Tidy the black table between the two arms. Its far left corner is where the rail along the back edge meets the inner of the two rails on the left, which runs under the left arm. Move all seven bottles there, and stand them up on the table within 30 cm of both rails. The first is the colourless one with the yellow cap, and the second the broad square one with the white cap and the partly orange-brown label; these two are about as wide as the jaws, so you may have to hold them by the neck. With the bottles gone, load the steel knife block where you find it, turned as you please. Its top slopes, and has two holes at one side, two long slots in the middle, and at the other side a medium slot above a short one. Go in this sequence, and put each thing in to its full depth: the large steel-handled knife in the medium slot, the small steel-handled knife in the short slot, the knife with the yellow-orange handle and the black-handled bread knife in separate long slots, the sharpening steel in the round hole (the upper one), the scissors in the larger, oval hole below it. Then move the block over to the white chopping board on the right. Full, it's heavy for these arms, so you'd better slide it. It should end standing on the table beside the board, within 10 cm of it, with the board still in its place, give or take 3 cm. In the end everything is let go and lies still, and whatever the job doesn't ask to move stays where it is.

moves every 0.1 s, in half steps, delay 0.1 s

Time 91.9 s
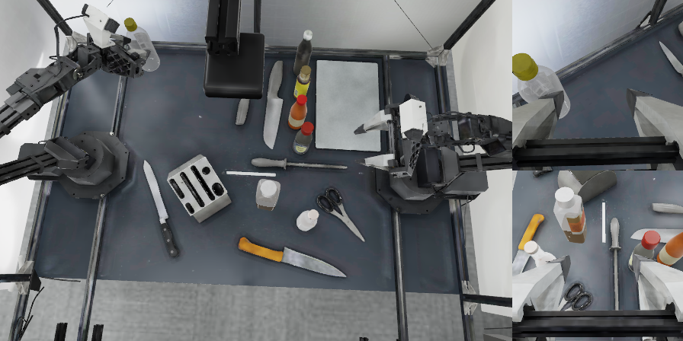C575 R556687314418558503504500600063 L426701386546560566582499443061

L556510435497528503500
L540510453497520503500
L539510454497518503500
L543506450497520503500
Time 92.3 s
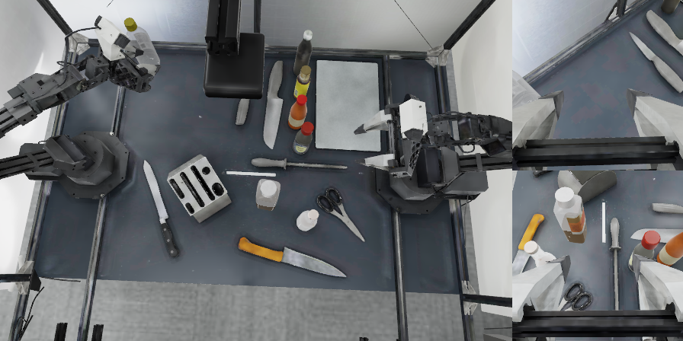C575 R556687314418558503504500600063 L434702376555560558574499432061

L555506437497526506500
L542506454499520504500
L543502456499520504500
L549498452499520504500
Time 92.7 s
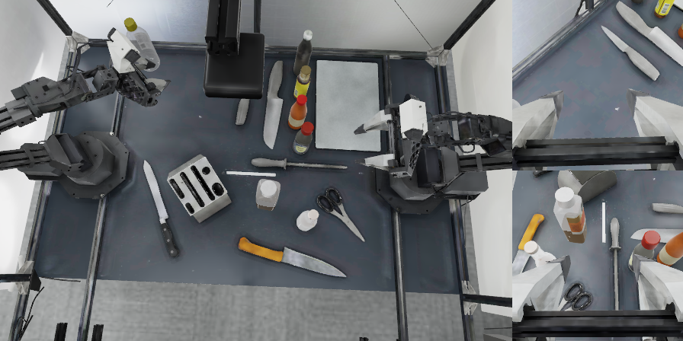C575 R556687314418558503504500600063 L441703367561562550565499424061

L561496439497524506500
L549492458500518503500
L548492460500518503500
L552490455500520503500
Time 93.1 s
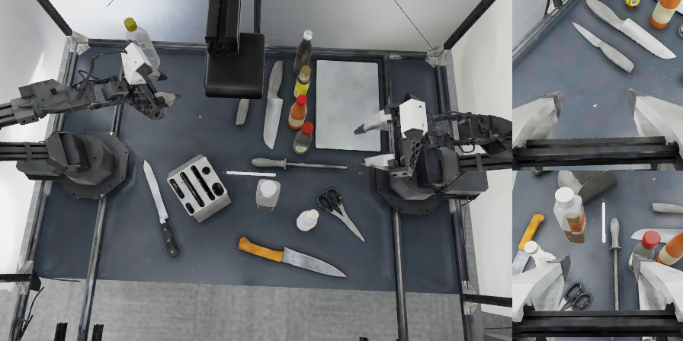C575 R556687314418558503504500600063 L449703358565564542555499417061

L564488442499524504500
L548488457500518503500
L548490457500516503500
L554490452499518501500
